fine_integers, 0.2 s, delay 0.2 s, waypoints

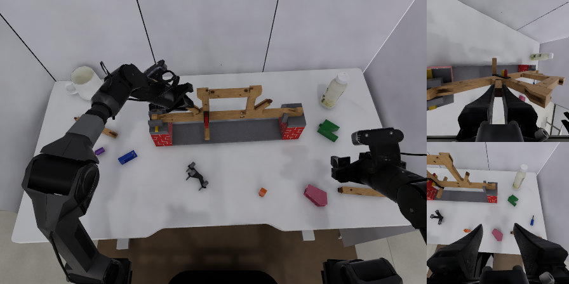R 236 -272 258, 62 9 -78, 14 -99 -1, 60. L 434 114 185, 23 -56 -79, 6 -81 59, 14. Camera -5 23 834, 44 2 -90, 1 -100 -2
23590,-27221,25776,-29040,-1939,-10291,5983,43396,11446,18531,25011,1711,2721,1359

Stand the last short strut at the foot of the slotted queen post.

23646,-27172,25756,-28963,-1819,-10162,5998,43484,11128,17902,25009,1695,2619,0
